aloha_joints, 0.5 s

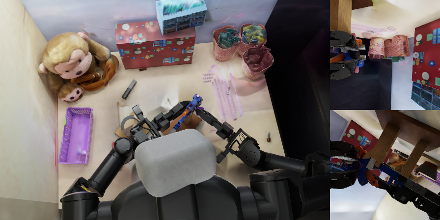R joints -18 -60 76 -96 69 28 -39, 412 -157 144, 72 69 3, -36 34 87, 20. L joints -12 20 -41 -82 106 21 -14, 448 -105 145, 54 -84 -2, 2 -2 100, 20. Camera 6 15 1266, 35 -2 -93, -10 -99 -2
[-0.216, 0.355, -0.711, -1.430, 1.855, 0.369, -0.246, 0.22, -0.319, -1.048, 1.324, -1.683, 1.196, 0.482, -0.682, 0.21]

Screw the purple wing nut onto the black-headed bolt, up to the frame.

[-0.216, 0.355, -0.711, -1.430, 1.855, 0.369, -0.246, 0.00, -0.330, -1.036, 1.324, -1.680, 1.200, 0.478, -0.669, 0.00]
